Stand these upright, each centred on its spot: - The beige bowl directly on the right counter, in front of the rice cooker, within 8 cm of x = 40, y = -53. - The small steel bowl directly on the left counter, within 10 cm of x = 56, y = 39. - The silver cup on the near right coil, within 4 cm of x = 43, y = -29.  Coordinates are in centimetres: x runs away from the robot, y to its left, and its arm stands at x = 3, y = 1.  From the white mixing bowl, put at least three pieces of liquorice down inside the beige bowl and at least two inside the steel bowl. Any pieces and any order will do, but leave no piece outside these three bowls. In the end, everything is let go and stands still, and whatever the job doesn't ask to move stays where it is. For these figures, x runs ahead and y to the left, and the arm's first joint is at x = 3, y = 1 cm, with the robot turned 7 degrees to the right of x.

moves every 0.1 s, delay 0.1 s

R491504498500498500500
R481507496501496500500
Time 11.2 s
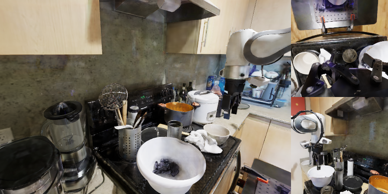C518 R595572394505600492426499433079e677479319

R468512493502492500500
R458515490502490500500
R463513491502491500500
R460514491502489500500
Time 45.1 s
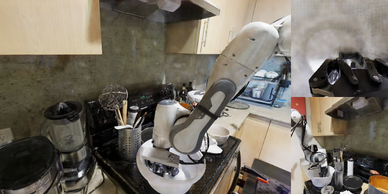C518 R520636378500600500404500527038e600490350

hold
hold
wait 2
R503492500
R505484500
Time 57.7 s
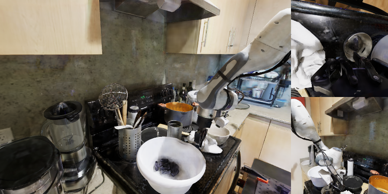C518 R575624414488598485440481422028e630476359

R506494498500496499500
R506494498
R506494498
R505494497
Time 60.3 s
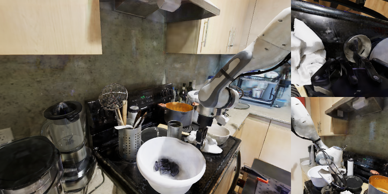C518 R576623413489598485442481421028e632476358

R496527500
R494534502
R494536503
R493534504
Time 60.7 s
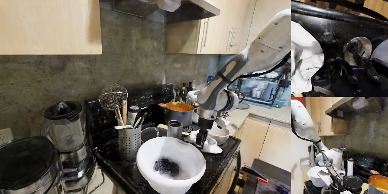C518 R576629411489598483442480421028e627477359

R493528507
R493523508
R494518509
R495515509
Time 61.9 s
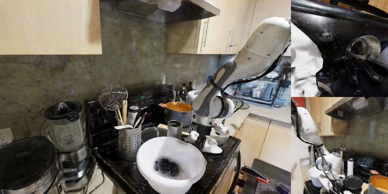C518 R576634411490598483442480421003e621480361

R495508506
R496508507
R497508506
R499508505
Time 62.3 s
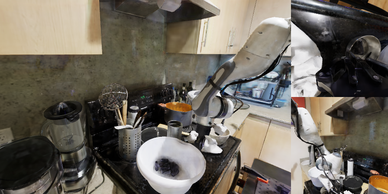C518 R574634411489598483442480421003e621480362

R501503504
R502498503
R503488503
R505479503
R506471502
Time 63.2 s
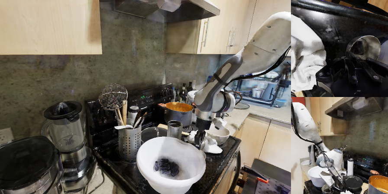C518 R575627414489598485442481421003e627478360

R505493491
R505495492
R505495493
R504495494
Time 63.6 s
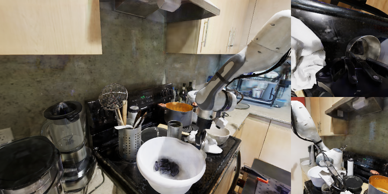C518 R575627414489598485442481421003e629477360

R504494494
R503494495
R502495495
R502495496
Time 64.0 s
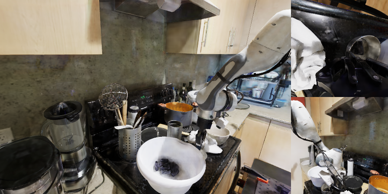C518 R576626413489598485442481421003e629477359

R502496496
R502496496
R502496496
R502496496
R502496496
R502496497
R502497497
R501498498
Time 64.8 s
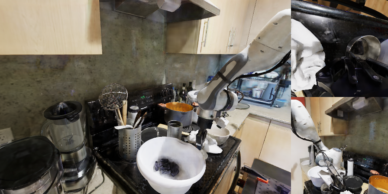C518 R576625412489598484442481421003e630476359

hold
hold
hold
hold
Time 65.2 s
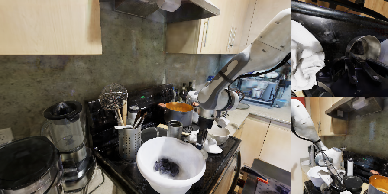C518 R576625412489598484442481421003e632476358

hold
R506494502501499500497
R513487503
R522476503500497500497
R529466502500497501497
R535453501499496502497
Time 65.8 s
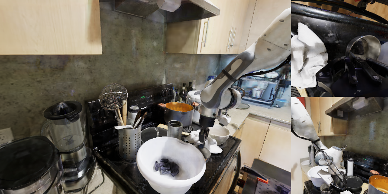C518 R581621413492598485444483419003e638475357

R538444499499495503497
R533439494499494504497
R525438489500494504497
R510443482501494504497
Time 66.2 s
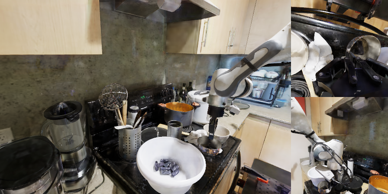C518 R592606413493598482449481416003e656473350

R498448478501494503497
R484459474501493502497
R475467472501493501497
R473476476501494500497
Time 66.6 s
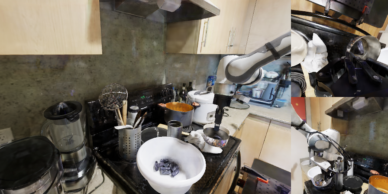C518 R590592406491598482455480413003e670474343

R468483476501493500497
R463485476501493500497
R458486475500493500497
R466488482499495500497
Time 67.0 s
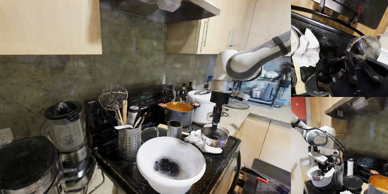C518 R581588398493598484463482409003e671474341

R463490481498495500497
R460492481498494501497
R453492477498493500497
R461495482498495500497
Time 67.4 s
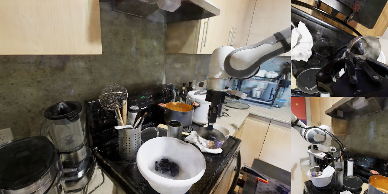C518 R572585392494598484469483407003e669473342

R459496481498495499497
R457497480497494500497
R451497477497493500497
R459498482497495500497
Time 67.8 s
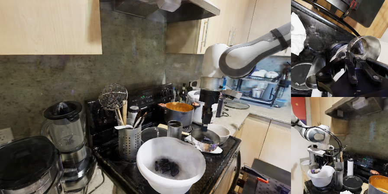C518 R563583386495599484474483405003e664473344

R458499481497494499497
R455500479497493499497
R450499475497492500497
R458500480497494500497
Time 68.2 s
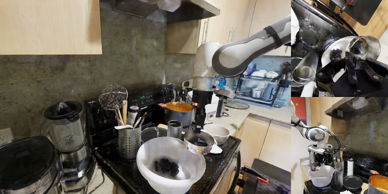C518 R554582381496599483480483403003e657472345

R457502479497493500497
R455502477497493499497
R450502473497491500497
R458503478497493500497
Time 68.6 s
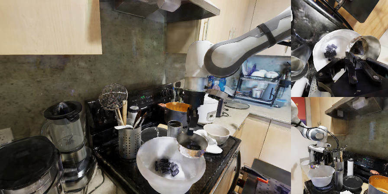C518 R546582376497599484486484402003e651472346

R456504477497492500497
R454505476496492500497
R449505472496490500497
R457505477496492500497
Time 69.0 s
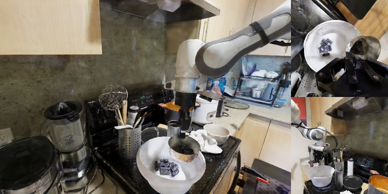C518 R536582370498599484492484402003e643472346

R456508477496492499497
R453509475496491500497
R448509472496490500497
R457508476496492500497
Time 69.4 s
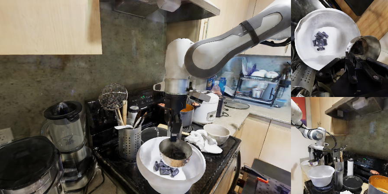C518 R525582364500599485499485401003e634474346

R456510475496491500497
R454512474495491500497
R449513471495490500497
R457512475495492500497
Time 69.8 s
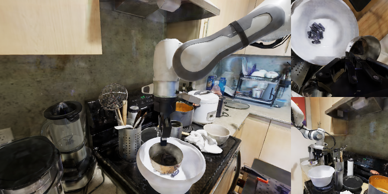C518 R517583360501599485505485401003e626476346

R455516475495492500497
R454519474495491500497
R449522471495490500497
R447528471495490499497
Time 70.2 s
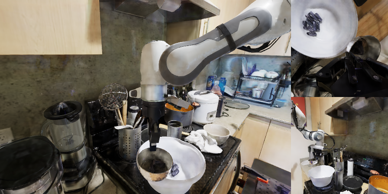C518 R507586355502599485511485402003e616480346

R447533471495490499497
R447537473495489499497
R450542476495489500497
R453546479495490500497
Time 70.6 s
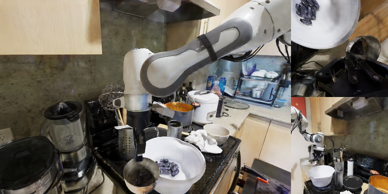C518 R496593349504599486519485403003e605486345

R456548481495490500497
R458551483495491500497
R460553485495491500497
R462554486495491501497
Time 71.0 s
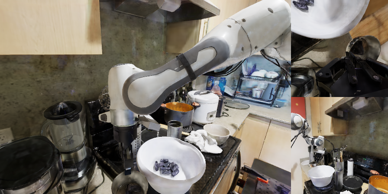C518 R487605347507599485526484405003e594495345

R469542488495493501497
R470543490496493501497
R471545491496493502497
R471549491496493502497
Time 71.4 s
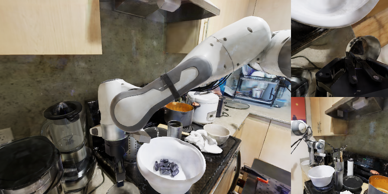C518 R481616345508599485531483406003e585505346

R471555492496493502497
R471558492496493502497
R474550493496494502497
R476546494496495502497
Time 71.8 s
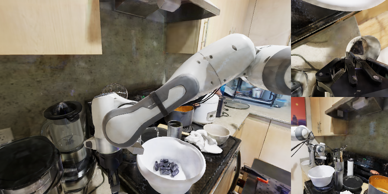C518 R477628345509598485535483408003e580513346

R478540495496495502497
R480536495496495502497
R483533495496496502497
R486530494496497502497
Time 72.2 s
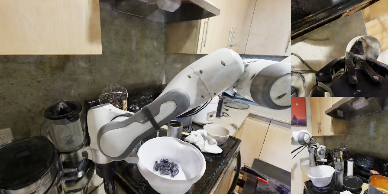C518 R474635345509599486537483409003e576521346

R488527494496498502497
R489523493496498502497
R490522494496498502497
R491522494496498502497
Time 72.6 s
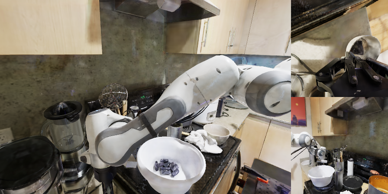C518 R473639345510599486538483409003e575524346

R492521494496498502497
R492522494496498502497
R493521493496498502497
R493519493496498502497
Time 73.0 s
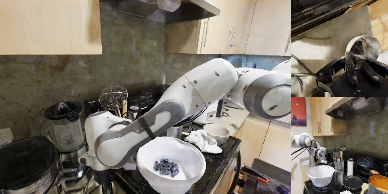C518 R473641345510599486537483409003e574526346

R493517493496498502497
R493515494496498502537
R493515494496498502537
R493514494496498502534
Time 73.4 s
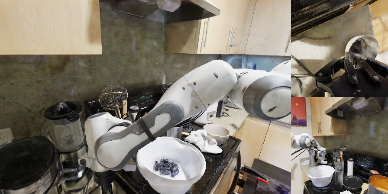C518 R472641345510599486538483409014e574527346

R494515494496498502526
R495516494496498502519
R495516494496498502511
R495516494496498502500
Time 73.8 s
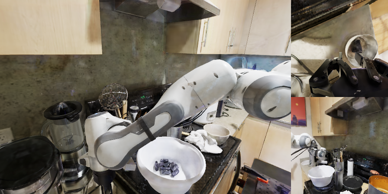C518 R472641345509599486538483409041e574527346

R495516493496498502500
R495516493496498502500
R496514495496498501500
R496512496497499501500
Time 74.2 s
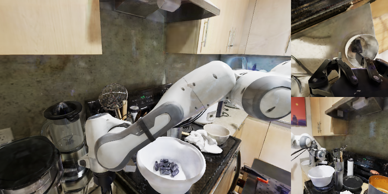C518 R472643344509598485538483409041e574527347

R496510496497499501500
R496509496497499501500
R496509495497499501500
R496509495497499501500
R497509495497499501500
R497509495497499501500
R497510496
R497510496
R497510496
R497509495
R497509495
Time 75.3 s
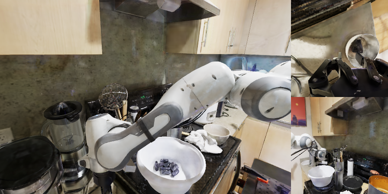C518 R472643344509598484539482410041e574528347

R497508496
R497507497
R497506497
R497505497
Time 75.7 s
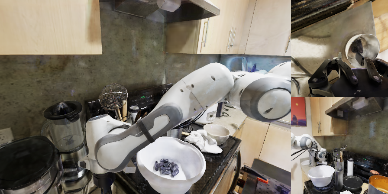C518 R471644344509598483539481410041e573529347

R498504498
R498502498
R499500498
R499499498
